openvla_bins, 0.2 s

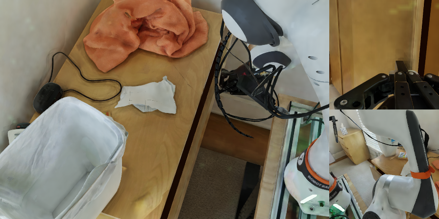R 183 -63 1244, -60 35 71, -76 -51 -40, 0. Camera 991, 0 -50 -87

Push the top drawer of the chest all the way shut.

119 126 129 128 127 128 0
